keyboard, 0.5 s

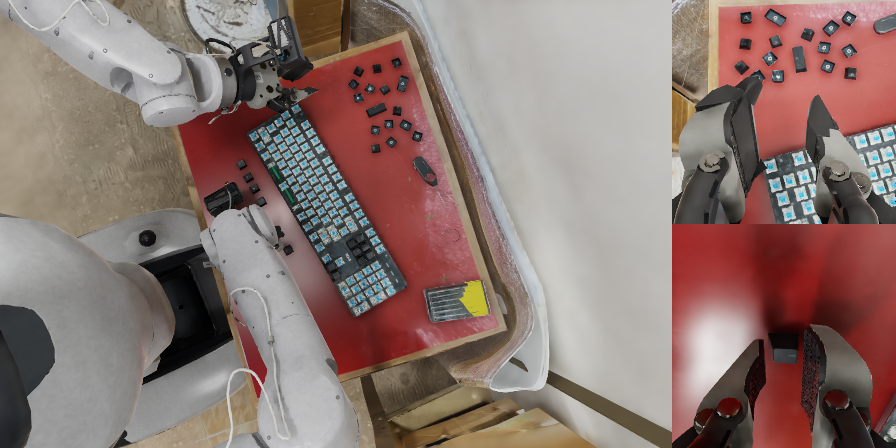R -142 1051 37, 2 100 1, 86 -2 51, 20. L -47 855 302, 79 57 23, 28 -1 -96, 23. Camera 1068, 0 100 7, 100 0 0

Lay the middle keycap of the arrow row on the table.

R> d54 r42 s17 q1 x1 L> x1
